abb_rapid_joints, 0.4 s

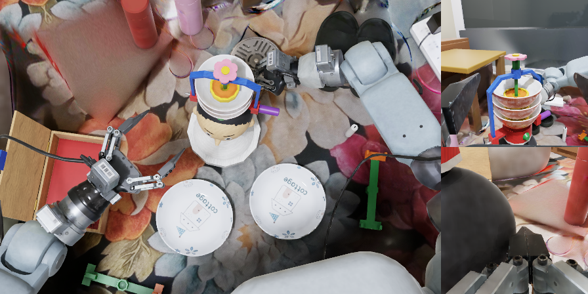R joints -39 65 0 52 16 14 -62, 527 -60 194, 26 89 -37, 96 -27 0, 0. L joints 64 -15 13 -112 -55 -38 23, 371 99 469, 48 -87 9, -88 -48 0, 90. Camera 118 64 1436, 21 -5 -98, -24 -97 0
T_ROB_R: MoveAbsJ [-38.7,65.2,-0.1,52.0,15.6,14.4,-61.9], vmax, fine, tool0;
T_ROB_R: g_MoveTo 0.0;
T_ROB_L: MoveAbsJ [64.3,-15.1,13.4,-111.6,-54.8,-37.8,23.3], vmax, fine, tool0;
T_ROB_L: g_MoveTo 89.7;

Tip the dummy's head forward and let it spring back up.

T_ROB_R: MoveAbsJ [-39.6,64.8,0.0,53.3,15.5,13.8,-61.3], vmax, fine, tool0;
T_ROB_L: g_MoveTo 90.5;
